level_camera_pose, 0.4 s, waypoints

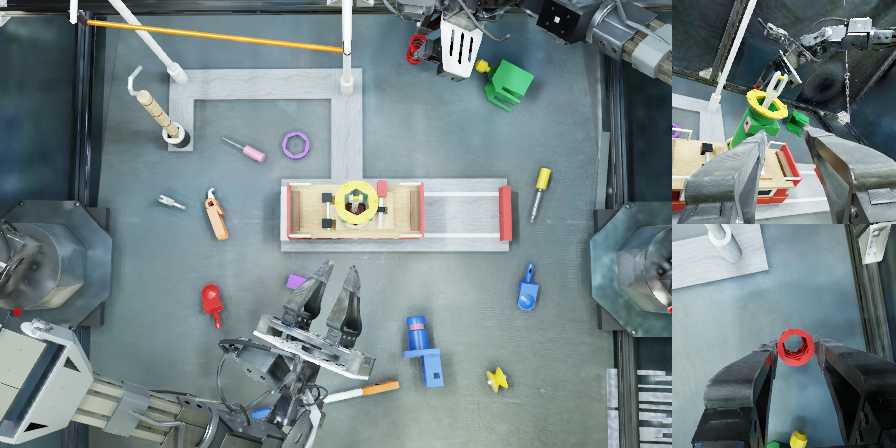R 112 781 336, -47 88 6, 14 0 99, 26. L -7 658 -3, 32 1 95, 82 -51 -27, 26. Camera 857, -2 100 8, 100 2 0
R528695334453588506514500599026 L498665249532501595582449473026

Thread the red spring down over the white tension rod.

R522670318450586505491489599000 L498665249532501595582449473027
